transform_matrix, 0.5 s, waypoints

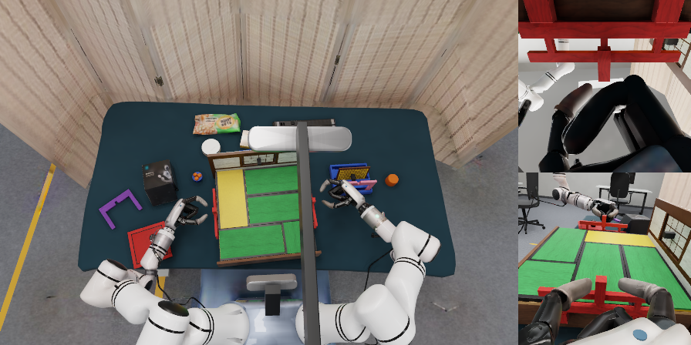R 394 -201 144, -7 97 -22, 99 9 8, 29, tips 14 94 120, 4 123 151, -8 77 94, -25 82 77, -43 75 77. L 360 207 124, 8 -97 22, 100 8 0, 29, tips 19 94 118, 44 119 142, 34 76 79, 51 74 70, 61 80 51. Camera 15 45 1238, 40 -2 -92, -3 -100 1
right matrix: -0.101 0.993 -0.067 0.394 0.208 0.087 0.974 -0.201 0.973 0.084 -0.216 0.144; gripper: 0.029; thumb: 0.014 0.094 0.120; index: 0.004 0.123 0.151; middle: -0.008 0.077 0.094; ring: -0.025 0.082 0.077; little: -0.043 0.075 0.077
left matrix: 0.017 0.997 0.076 0.360 -0.219 0.078 -0.973 0.207 -0.976 0.000 0.220 0.124; gripper: 0.029; thumb: 0.019 0.094 0.118; index: 0.044 0.119 0.142; middle: 0.034 0.076 0.079; ring: 0.051 0.074 0.070; little: 0.061 0.080 0.051

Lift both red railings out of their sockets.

right matrix: -0.012 0.997 -0.075 0.391 0.141 0.076 0.987 -0.201 0.990 0.002 -0.141 0.123; gripper: 0.036; thumb: 0.014 0.095 0.119
left matrix: 0.017 0.997 0.075 0.360 -0.220 0.077 -0.973 0.207 -0.975 0.000 0.220 0.124; gripper: 0.036; thumb: 0.019 0.095 0.117
